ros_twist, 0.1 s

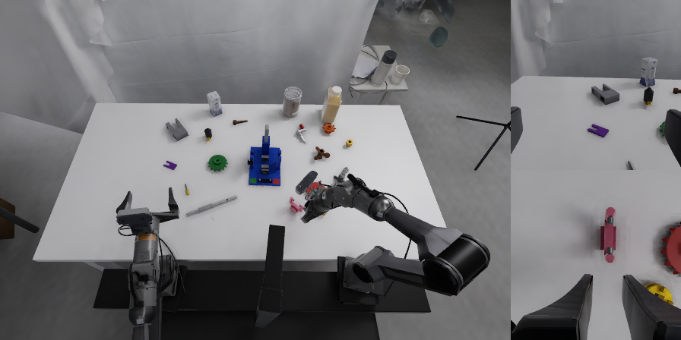R 192 -156 108, 25 25 -94, 71 -70 0, 23. L 186 322 208, 99 13 -7, 13 -99 -7, 105. Camera -173 38 927, 52 -2 -85, -1 -100 2

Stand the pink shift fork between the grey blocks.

right_twist: {linear: {x: 0.019, y: 0.019, z: -0.072}, angular: {x: 0.00, y: 0.00, z: 0.00}}
right_gripper: {position: 0.023}
left_twist: {linear: {x: 0.000, y: 0.000, z: 0.000}, angular: {x: 0.00, y: 0.00, z: 0.00}}
left_gripper: {position: 0.105}
